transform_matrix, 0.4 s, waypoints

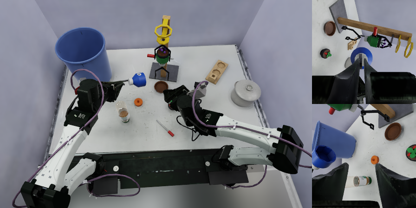R 275 -48 229, 93 21 -29, -10 -63 -77, 53. L 305 165 288, 88 -30 -38, 36 -12 93, 6. Camera -158 35 957, 47 -2 -88, -5 -100 0
right matrix: 0.343 -0.098 0.934 0.275 -0.749 -0.629 0.209 -0.048 0.567 -0.771 -0.289 0.229; gripper: 0.053
left matrix: 0.320 0.358 0.877 0.305 0.947 -0.115 -0.298 0.165 -0.006 0.926 -0.377 0.288; gripper: 0.006

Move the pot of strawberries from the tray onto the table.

right matrix: 0.323 0.072 0.944 0.268 -0.858 -0.398 0.324 -0.027 0.399 -0.914 -0.067 0.285
left matrix: 0.369 0.162 0.915 0.308 0.915 0.106 -0.388 0.108 -0.160 0.981 -0.109 0.318; gripper: 0.000
